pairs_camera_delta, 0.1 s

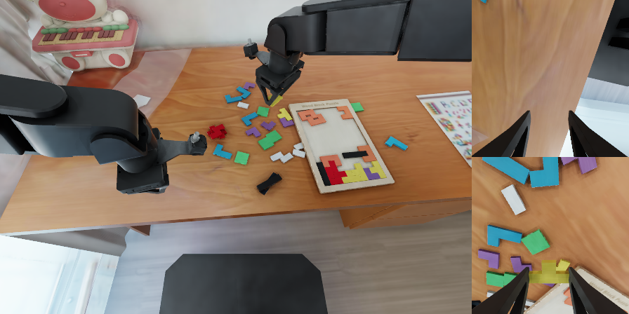R 100 -158 548, -1 52 86, 70 -61 37, 43. L -149 44 403, 1 50 87, 24 84 -48, 41. Base. Camera 449, 0 -50 -87

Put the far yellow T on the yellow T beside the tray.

R: position x=+3 y=+4 z=-3 rotation rx=+0.0 ry=-4.4 rz=-7.2 grip=-7 | L: position x=+0 y=+0 z=+0 grip=+2 | base forward=+0 left=+0 turn_left=+0.0
